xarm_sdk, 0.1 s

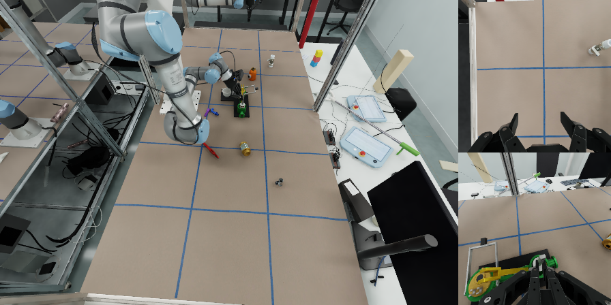R 439 -67 125, 56 -13 -82, -22 -98 0, 12. L 478 843 246, 0 4 -100, -2 -100 -4, 87. Camera 402 -1118 1009, -2 56 -83, 100 6 1
right.set_servo_cartesian([439.3, -66.8, 125.3, 179.9, -35.1, -12.7])
right.set_gripper_position(114)
left.set_servo_cartesian([478.4, 843.2, 245.7, -177.9, 0.1, -0.9])
left.set_gripper_position(846)

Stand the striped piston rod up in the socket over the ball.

right.set_servo_cartesian([436.6, -68.0, 119.3, 179.5, -34.8, -12.5])
right.set_gripper_position(264)
left.set_gripper_position(845)
